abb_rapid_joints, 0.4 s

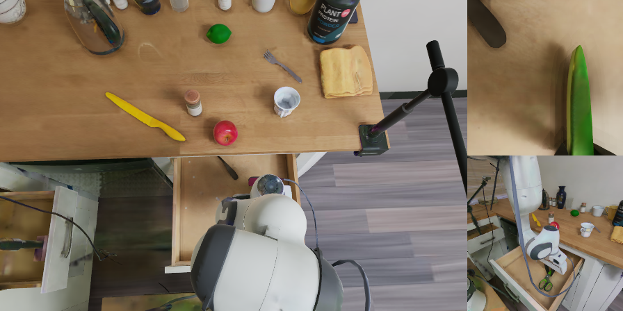R joints -23 24 0 -149 -9 175 31, 386 -151 360, 0 0 -100, 0 -100 0, 20. Camera 241 -32 1456, 30 -3 -95, -4 -100 2
MoveAbsJ [-23.0,24.4,0.2,-148.8,-8.7,175.4,31.4], vmax, fine, tool0;
g_MoveTo 19.8;

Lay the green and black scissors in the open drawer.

MoveAbsJ [-22.7,25.2,0.0,-147.9,-8.9,175.5,31.9], vmax, fine, tool0;
g_MoveTo 0.0;
